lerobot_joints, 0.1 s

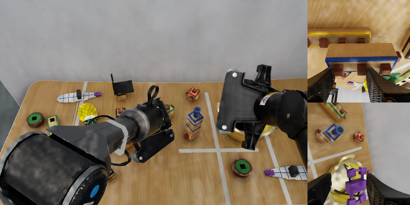R joints -5 58 -49 7 48 -87, 271 -152 224, 63 8 -77, 77 -19 61, 50. L joints -31 85 -43 46 46 81, 301 114 81, 39 34 -86, -64 77 1, 45. Camera -51 43 661, 60 0 -80, 0 -100 0
{"right_j1.pos": -5.1, "right_j2.pos": 57.9, "right_j3.pos": -49.1, "right_j4.pos": 7.4, "right_j5.pos": 47.9, "right_j6.pos": -86.9, "right_grip.pos": 50, "left_j1.pos": -30.6, "left_j2.pos": 84.8, "left_j3.pos": -43.1, "left_j4.pos": 45.8, "left_j5.pos": 46.0, "left_j6.pos": 80.7, "left_grip.pos": 45}

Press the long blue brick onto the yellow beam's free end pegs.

{"right_j1.pos": -5.1, "right_j2.pos": 57.9, "right_j3.pos": -49.1, "right_j4.pos": 7.4, "right_j5.pos": 47.9, "right_j6.pos": -86.9, "right_grip.pos": 51, "left_j1.pos": -30.7, "left_j2.pos": 85.2, "left_j3.pos": -43.1, "left_j4.pos": 45.1, "left_j5.pos": 46.1, "left_j6.pos": 81.2, "left_grip.pos": 32}
